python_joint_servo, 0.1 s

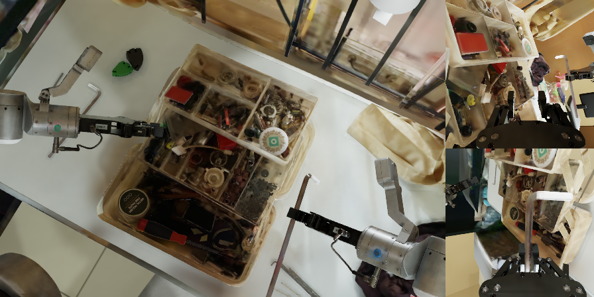R joints 46 40 -67 -94 124 52 -14, 352 30 257, -9 82 -57, 27 -53 -81, 9. L joints 42 54 -24 -94 -79 42 -48, 328 338 249, 58 -74 -33, -20 -53 83, 33. Camera 157 48 1135, 24 17 -96, 60 -80 0
right.servo_j([0.799, 0.691, -1.163, -1.643, 2.156, 0.915, -0.242])
right.gripper.move(0.009)
left.servo_j([0.734, 0.935, -0.423, -1.644, -1.376, 0.725, -0.837])
left.gripper.move(0.033)

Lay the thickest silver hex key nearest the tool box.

right.servo_j([0.765, 0.572, -1.159, -1.518, 2.095, 0.863, -0.037])
right.gripper.move(0.000)
left.servo_j([0.636, 0.855, -0.275, -1.635, -1.434, 0.756, -0.903])
left.gripper.move(0.032)
